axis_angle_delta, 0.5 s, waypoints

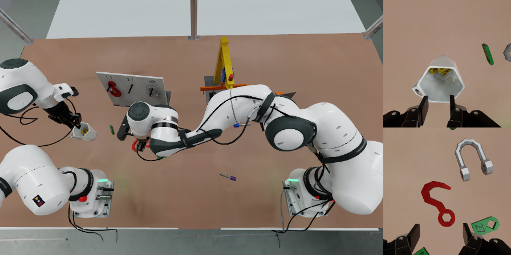R 200 263 83, 2 19 -98, 97 -23 -3, 67. L 258 590 153, -22 1 -98, -5 -100 0, 35. Camera -53 19 935, 36 1 -93, -1 -100 -1

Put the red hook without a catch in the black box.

right position: 0.4 -0.1 -2.4; rotation: -0.72 -0.69 0.04 2.4; gripper: 6.8
left position: 0.0 0.0 0.0; rotation: 0.47 0.55 -0.69 0.1; gripper: 3.6
